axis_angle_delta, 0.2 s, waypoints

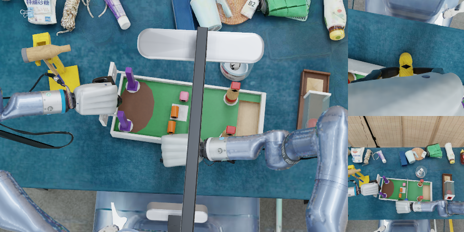R 262 7 74, -1 0 -100, -18 98 0, 23, tips -6 97 114, -22 114 143, -25 79 89, -39 79 74, -58 82 68. L 412 209 140, 42 -4 -91, -8 -100 0, 9, tips 1 100 114, 23 109 140, 24 77 86, 39 75 74, 56 75 66. Camera 32 7 1244, 28 2 -96, 6 -100 0

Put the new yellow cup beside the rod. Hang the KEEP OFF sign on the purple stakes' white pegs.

right position: 0.0 0.0 0.0; rotation: 0.11 -0.92 0.37 0.1; gripper: 0.0; thumb: 0.0 0.0 0.0; index: 0.0 -0.1 0.0; middle: 0.0 0.0 0.0
left position: 0.3 0.0 0.2; rotation: -0.28 -0.80 0.53 0.4; gripper: 0.0; index: 0.0 0.0 0.0
